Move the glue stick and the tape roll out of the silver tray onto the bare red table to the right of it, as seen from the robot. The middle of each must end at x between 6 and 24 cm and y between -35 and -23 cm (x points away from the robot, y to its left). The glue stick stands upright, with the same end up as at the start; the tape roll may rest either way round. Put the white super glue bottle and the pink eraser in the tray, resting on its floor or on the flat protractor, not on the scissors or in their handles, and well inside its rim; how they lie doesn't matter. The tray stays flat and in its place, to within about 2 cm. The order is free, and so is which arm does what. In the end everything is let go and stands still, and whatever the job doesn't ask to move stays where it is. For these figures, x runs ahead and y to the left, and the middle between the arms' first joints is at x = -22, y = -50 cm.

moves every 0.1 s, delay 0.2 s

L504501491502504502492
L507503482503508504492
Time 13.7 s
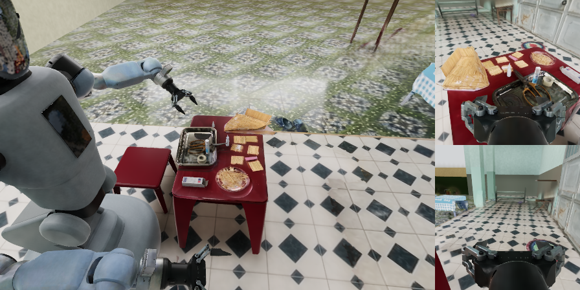C543 R515669304597525506507498400103e352667302 L469674503567558455446498416104e347627484

L513505468505515506480
L516507460507518508484e525466531
L519506454509521509473e532459535
L516511451511523510481
L516510455510520508475
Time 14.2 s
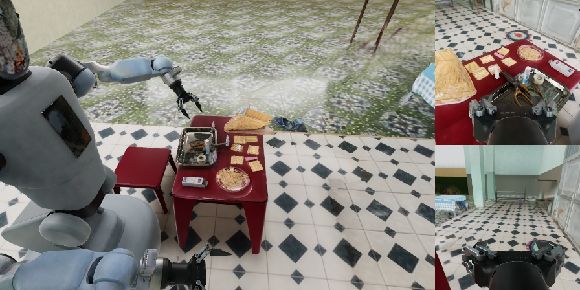C543 R515669304597525506507498400103e352667302 L477676487548570447426499432078e356618493

L516507459509518505484
L511506470507514504484e536468516
L508504477506511503491e530470512
L502505490504506502495
L499503496
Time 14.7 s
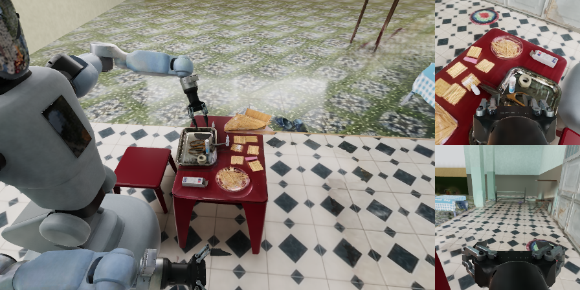C543 R515669304597525506507498400103e352667302 L484679469526582448410500456048e373603503

hold
hold
hold
L503508495
L505516489
L506526482
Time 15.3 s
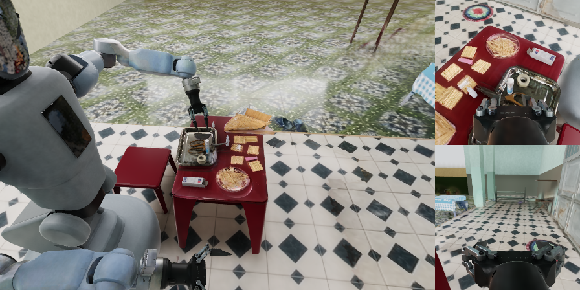C543 R515669304597525506507498400103e352667302 L485681468525582448410501457047e379598505

L508533478
L505533480
L502532485
L499526493502501502500
L494525492501501503500e541476490
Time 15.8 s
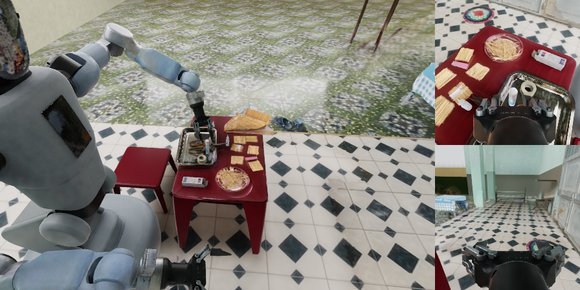C543 R515669304597525506507498400103e352667302 L492693458527581448410502457047e394584506

L494514497501500502460e519490494
L496506501501501502460
L497502500500500501465
L499501500500500500483
L499501500500500500483
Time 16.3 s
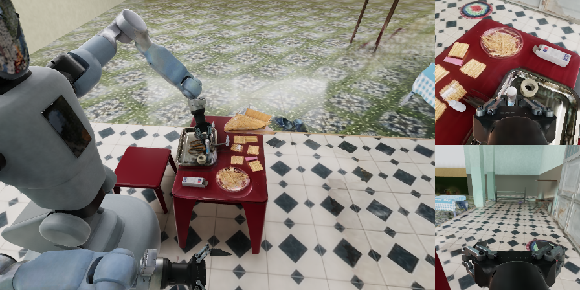C543 R515669304597525506507498400103e352667302 L490699456524582448409500458018e407573503

L499501500500500500483
L499491500
L499481500
L500469494
L499464488
L497469480e438588501
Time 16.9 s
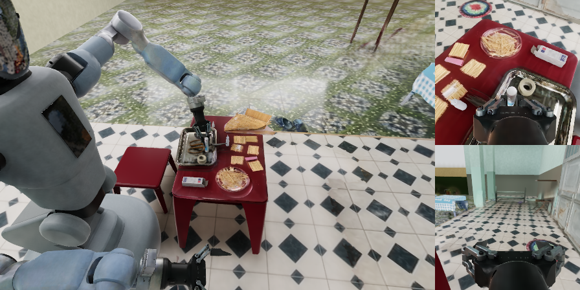C543 R515669304597525506507498400103e352667302 L488694457523583450410499457018e400575505

L494480484e439596499
L494491484e446601498
L498492482e454596497
L501493485e460591496
L501495488e465587496
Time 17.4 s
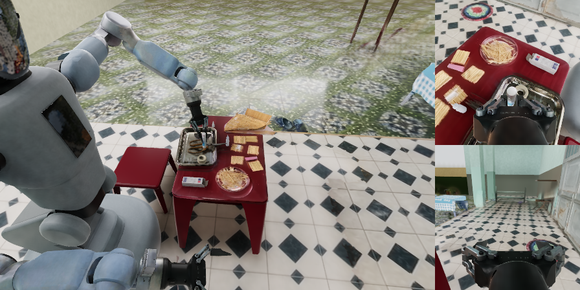C543 R515669304597525506507498400103e352667302 L486686454524583449410500456018e391578506

L503496490e468582495
L504496492e471577495
L504497494e473573494
L504497495e475569494
L503497496e476565494
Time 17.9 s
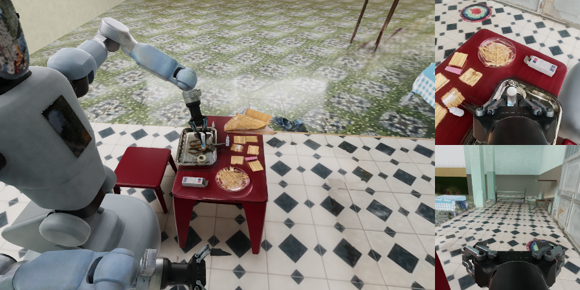C543 R515669304597525506507498400103e352667302 L486686451524582449410500457018e386585506

L503497494e480559494
L505498488e487551494
L508497483497502499490e497536495
L507496487
L505497497
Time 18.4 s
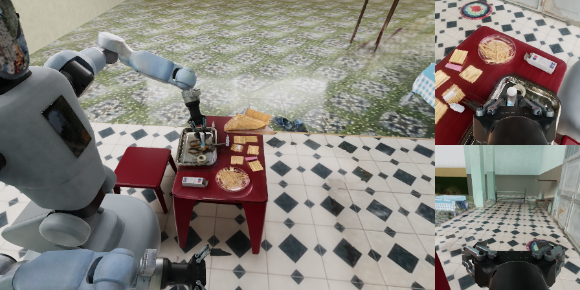C543 R515669304597525506507498400103e352667302 L485686451523582449409499458018e381596506

hold
hold
hold
hold
L494500491500501500490
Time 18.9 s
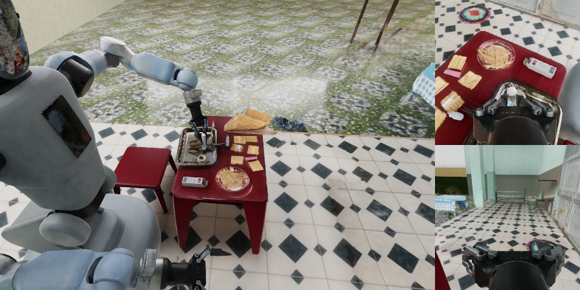C543 R515669304597525506507498400103e352667302 L486685450524582448409500458018e381600505

L487501482500502500490
L477501467500505500490
L471501459500507500490
L466501451499508500490
L464502449499508500490e497489502
L467509453499508500490e507481504
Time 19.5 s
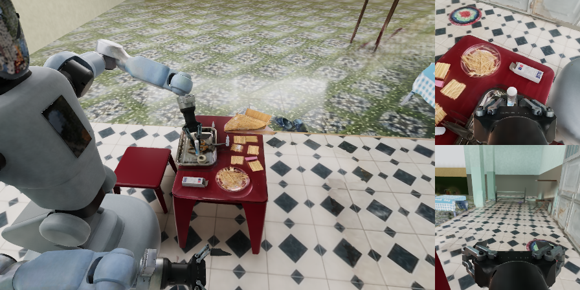C543 R515669304597525506507498400103e352667302 L476686435520582447406500465018e379601505

L469517460500508501490
L479526477500505501490
L490530490
L497524500e517493501
L498516502e501511498
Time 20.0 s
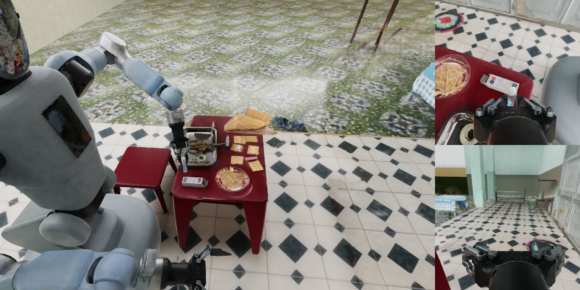C543 R515669304597525506507498400103e352667302 L465695419516582444403501474018e382596506

L501506500500500500526
L500501498499499500526
L500500500500500500522e494509498
L500500500500500500507e494509498
L501499498
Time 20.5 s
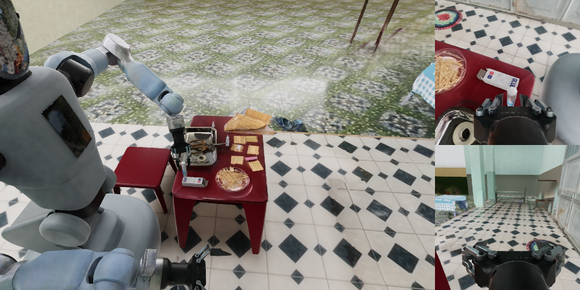C543 R515669304597525506507498400103e352667302 L464700420515582445403500474042e384597506

hold
hold
hold
hold
L498490505
L497480510
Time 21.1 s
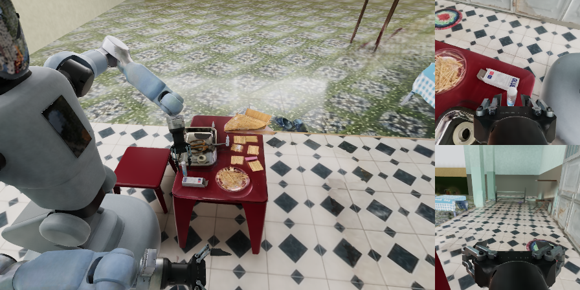C543 R515669304597525506507498400103e352667302 L465699419515582445404500474043e382599505

L502473521502502500500
L505469529503502501500
L523484540506504500511
L536503545508507501511
L538511546509508501515e566445501
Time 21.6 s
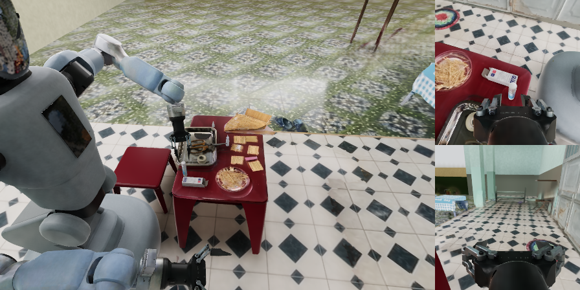C543 R515669304597525506507498400103e352667302 L467688430511584447402500479046e382593505

L534513546510507501510
L523512534508505502509
L517509527506503501505
L508506514503502500500
L503503506
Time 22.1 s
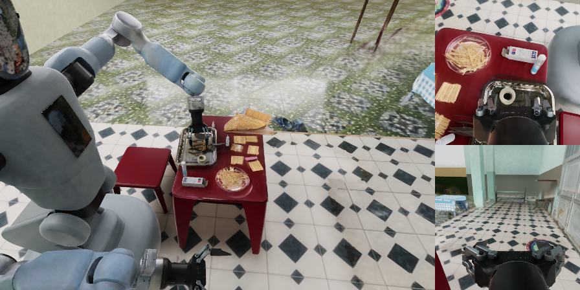C543 R515669304597525506507498400103e352667302 L481692447504590457400500491064e404576504

hold
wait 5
L500508497
L501517493
L499524490
L499527489
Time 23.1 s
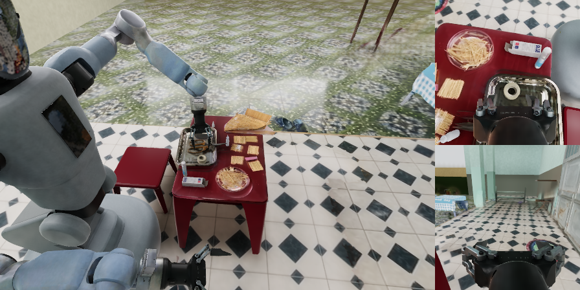C543 R515669304597525506507498400103e352667302 L483696447505591458400501491064e410574502

L498522491
L498516493
L499508496500500501460e504506499
L500502499500500501460e499505501
L501500500499499500460
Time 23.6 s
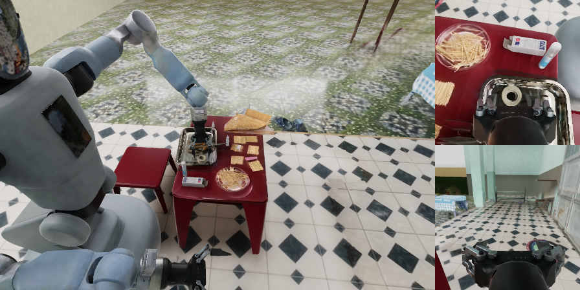C543 R515669304597525506507498400103e352667302 L482706443503591458400500492054e419573499

L500500501500499500460
L500500500500499500460
L500500500500500500460
L500490500
L500480500
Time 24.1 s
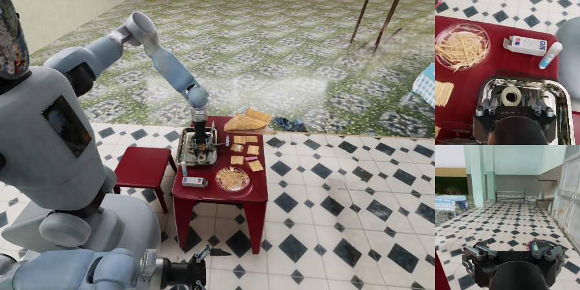C543 R515669304597525506507498400103e352667302 L483706443504591458400500491042e418574500

L503470494
L504466488
L505474483
L507483480e499501501
L503492487e501502500
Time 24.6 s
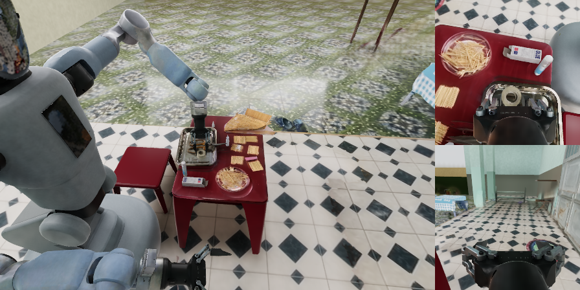C543 R515669304597525506507498400103e352667302 L483694440503591458400499491042e412573502

L501497494
hold
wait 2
L502502487500496500490
L505503475500492500490
L506508460500491500490
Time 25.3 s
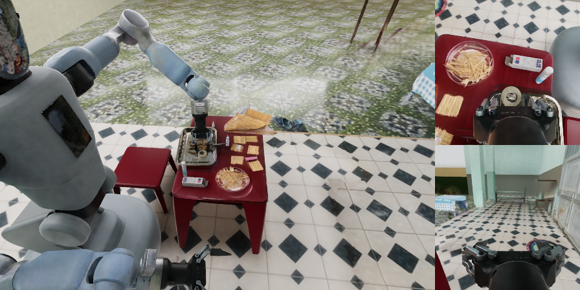C543 R515669304597525506507498400103e352667302 L485692436505591458401500488042e415574501

L508513452500489500490
L502525466500494501490e527511489
L498534485e520517492
L498530498
L499518500
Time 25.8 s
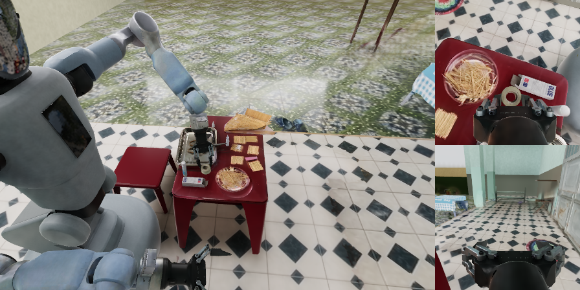C543 R515669304597525506507498400103e352667302 L488702420511591459403500475042e424575497

L501507500500499500518
L501501500500499500518
L501499499500500500516
L501499499500500499506
hold
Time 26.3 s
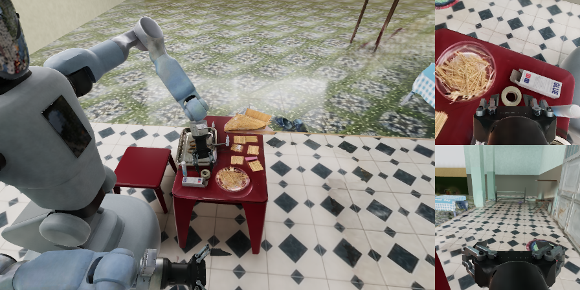C543 R515669304597525506507498400103e352667302 L488706420511591460403500474058e428578495

hold
hold
hold
L500488502
L500475504
L515467511500501500500
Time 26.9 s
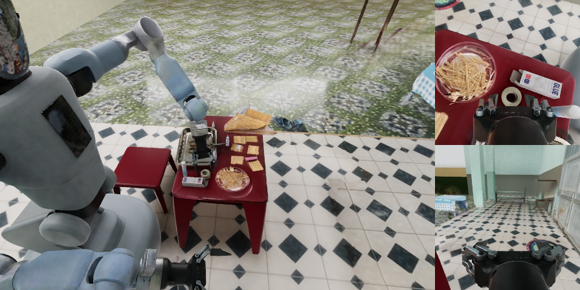C543 R515669304597525506507498400103e352667302 L487705420511591460403500474059e427577496

L528465518502502500500
L549479527504501499500
L559493528504502500500e530501483
L561502532506502500506e536507479
L560504531505502500507
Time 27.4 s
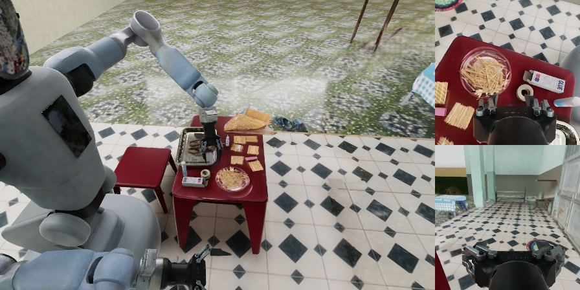C543 R515669304597525506507498400103e352667302 L502693429507593463402499478059e430574493

L560503530505503500507
L561502533506502500500
L557502532506501500500
L555502531505501500500e533525465
L542503524504501500500e525526471
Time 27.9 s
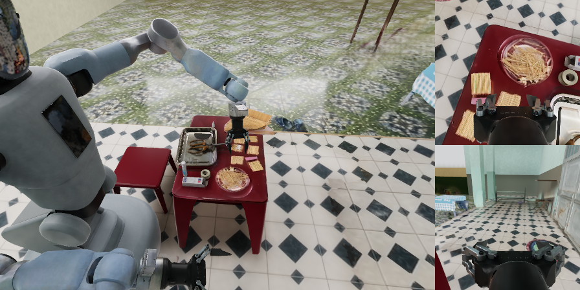C543 R515669304597525506507498400103e352667302 L531694443504596471401499484068e448578479

L532503518
L516502510
L506500505
hold
hold
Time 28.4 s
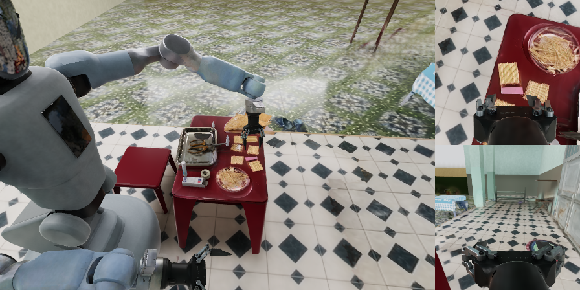C543 R515669304597525506507498400103e352667302 L544695451504597474401500484068e457585469

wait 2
L500509496500498500500
L499518494500496500500
L497528491501497501500
L497530488500497501500
L499523491
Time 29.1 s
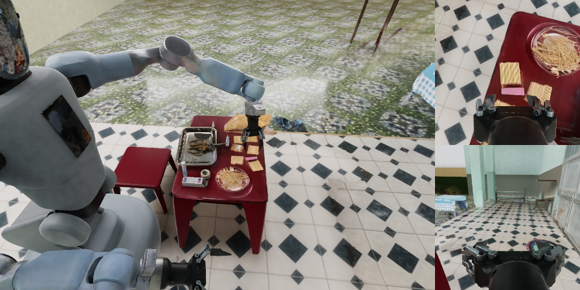C543 R515669304597525506507498400103e352667302 L544701449505597475402500480068e458588468

L500516498
L502510499
L501508499
L500504500
hold
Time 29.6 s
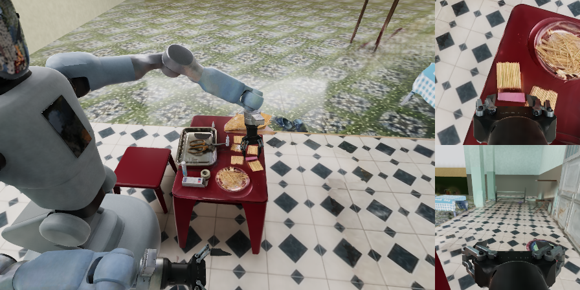C543 R515669304597525506507498400103e352667302 L543708447505597475402499479068e459592465

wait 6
L500500499
L500498499
L500499499500501500460
L500499500500501500460
L499500500501500500460
L499500500501500500460
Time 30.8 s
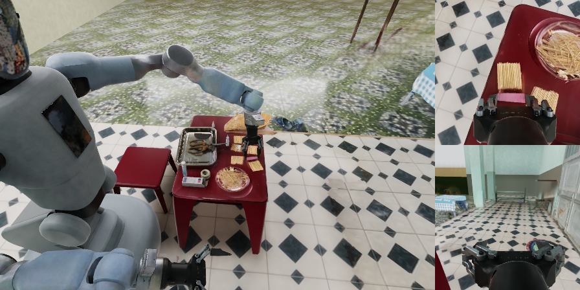C543 R515669304597525506507498400103e352667302 L544708446506596474402500479060e459593465

L499500500500500500460
L499490501
L499480501
L497468501
L493462501
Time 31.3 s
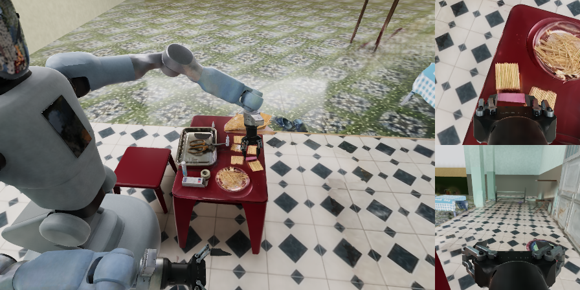C543 R515669304597525506507498400103e352667302 L543706446505597475402499479060e457590468

L488472500
L485482498
L489492498
L498495499e496501505
L502497500e498504502
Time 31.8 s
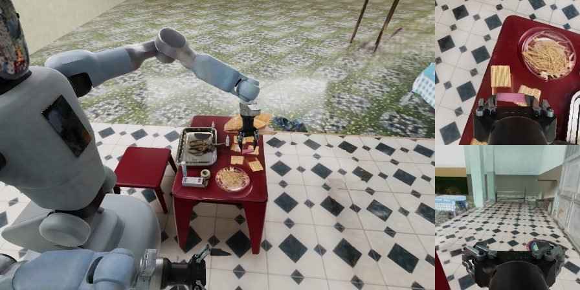C543 R515669304597525506507498400103e352667302 L537695447505597475402500479060e452582475

L502498500
L501498501
L502497501
L502498501
hold
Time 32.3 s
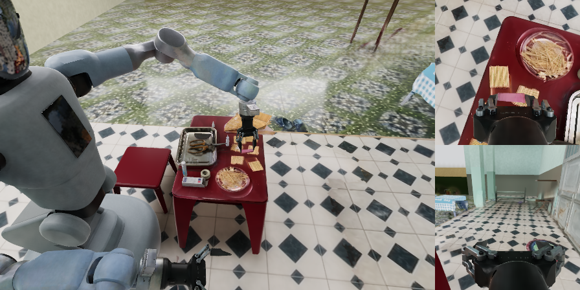C543 R515669304597525506507498400103e352667302 L537695446505597475402500479060e451582477

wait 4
L487500500500502500490
L474500500500503500490
L456500499500505501490
L445500496500507501490
L437500495499508500490e454499536
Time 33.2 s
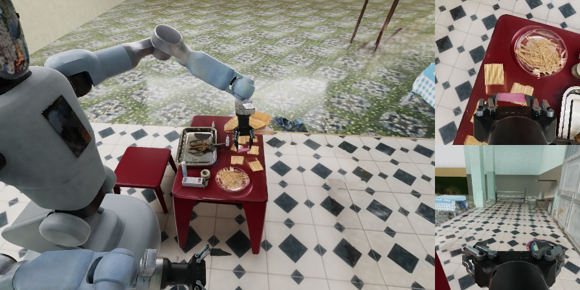C543 R515669304597525506507498400103e352667302 L528694448505597475402500482060e444581483

L434500494499508500490e450505535
L434500491498508500490
L434499490498508500490
L438504493499507501490
L441510494499507501490
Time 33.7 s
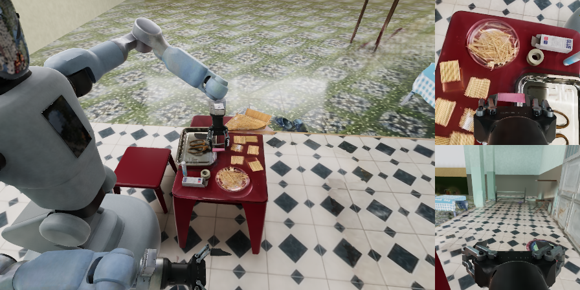C543 R515669304597525506507498400103e352667302 L496695448502597475400501495060e423580498

L464522495499505500490e480511507
L484531495e501511500
L494527497
L497518499
L499509499500500501514
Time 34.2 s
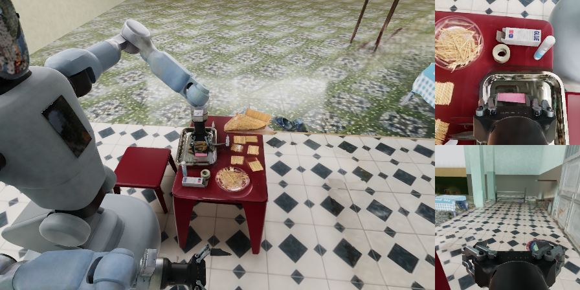C543 R515669304597525506507498400103e352667302 L481705447500597474400501501060e412583502

L498504499500500501511
L499501499500501500508
L498501499
L498501499
L498501499
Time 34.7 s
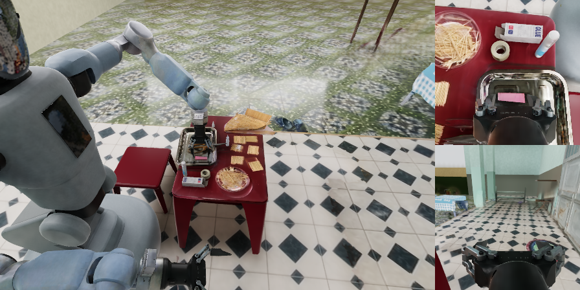C543 R515669304597525506507498400103e352667302 L481707447500597475400500501069e414584502

hold
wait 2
L500488501
L500476502
L513464510499500499500
L523458517498502499500
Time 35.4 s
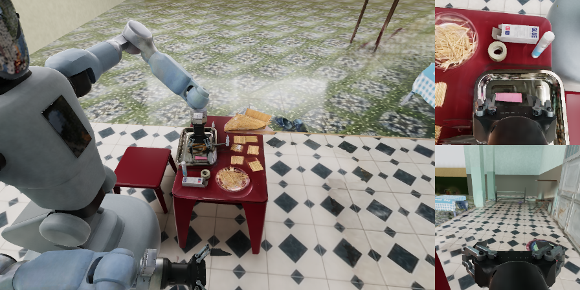C543 R515669304597525506507498400103e352667302 L480703447499597474400499502069e413583502

L539467531498503498487
L548479539498504498487
L551486543498504499481
L552486544498504499487e534506486
L548488543498503500485e535509484
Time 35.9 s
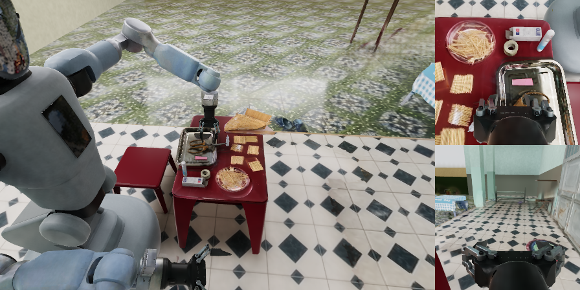C543 R515669304597525506507498400103e352667302 L496689460496595469401500511054e417582500

L544490539498502500490
L534493532499501500490
L526494525500500500494
L513497514
L506498505
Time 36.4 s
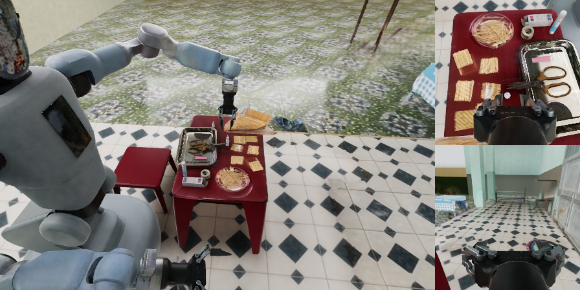C543 R515669304597525506507498400103e352667302 L514685476493594466402499518036e432584493

hold
hold
hold
L499509496
L498519492
L495528489
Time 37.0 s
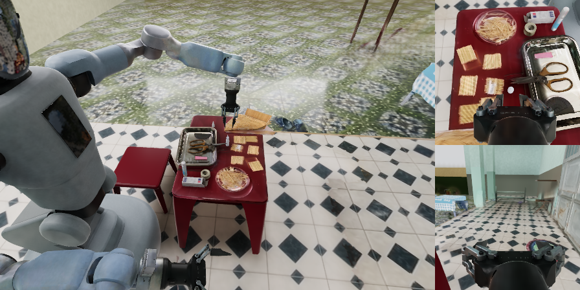C543 R515669304597525506507498400103e352667302 L516685477495594467401500517035e435585491

L495531489
L495526491
L496519494
L498510498500500500465
L498504500500500500465
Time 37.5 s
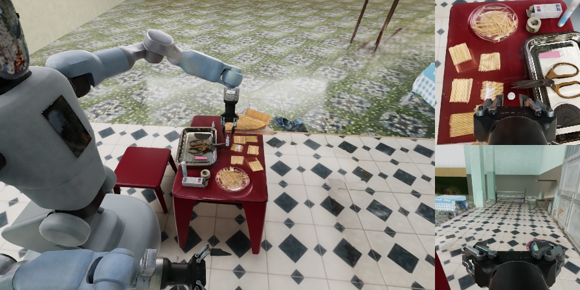C543 R515669304597525506507498400103e352667302 L515697472494594466401500517035e436588490

L500501500500500500477
L500500501500500500490
L499500501500500500490
L499500500500500500490
L499490500
L500480501
L498470498
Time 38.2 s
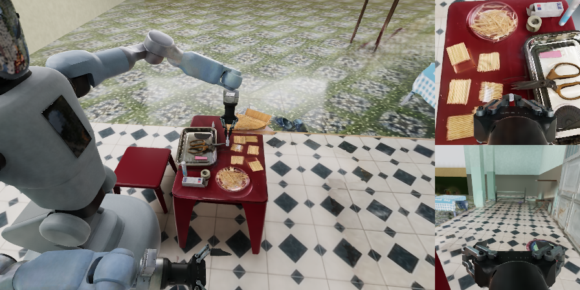C543 R515669304597525506507498400103e352667302 L514697472494594466401499517011e435588491

L494466495
L489474491
L487484490
L491492493
L498496497
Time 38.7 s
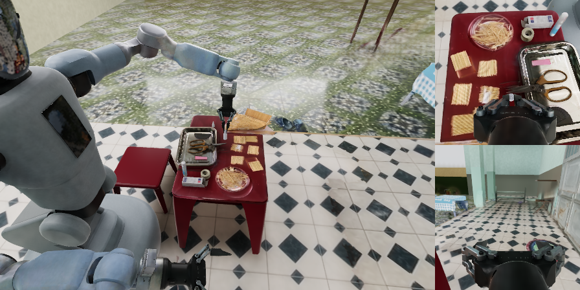C543 R515669304597525506507498400103e352667302 L509686470494594466401500517011e430584494

hold
hold
hold
L488499494500497500490
L475500488500494500490
L458501477500490500490
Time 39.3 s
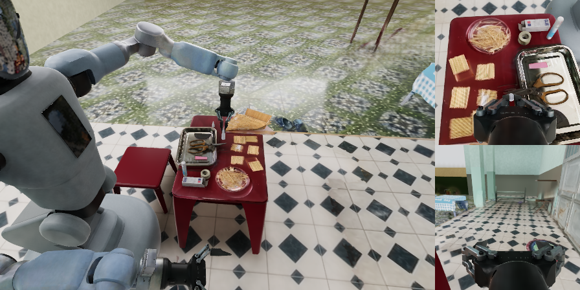C543 R515669304597525506507498400103e352667302 L507685469495594466401500515011e423583497

L448500470500488500490
L440500464499488500490
L438499462499487500490
L438503463499487500490
L441506464498488500490
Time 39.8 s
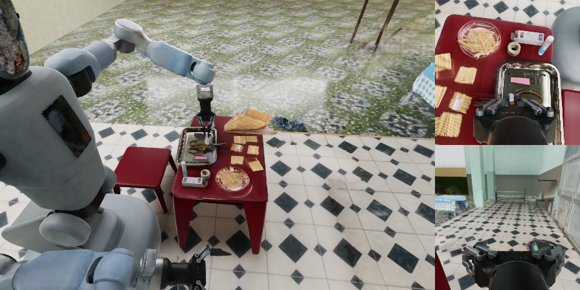C543 R515669304597525506507498400103e352667302 L482685458503594467401500489011e400583505

L460521476498493501490
L480533487
L492530496
L495521499
L499510500500499500528
